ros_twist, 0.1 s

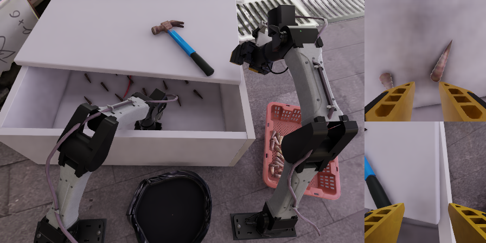R 497 -252 355, 43 25 -87, -14 -93 -33, 62. L 350 76 75, -5 -2 -100, -30 -95 3, 33. Camera 13 12 926, 43 -8 -90, -4 -100 7

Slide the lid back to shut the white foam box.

right_twist: {linear: {x: 0.000, y: 0.000, z: 0.000}, angular: {x: 0.00, y: 0.00, z: 0.00}}
right_gripper: {position: 0.062}
left_twist: {linear: {x: 0.017, y: 0.117, z: 0.084}, angular: {x: -0.06, y: -0.20, z: 0.08}}
left_gripper: {position: 0.034}
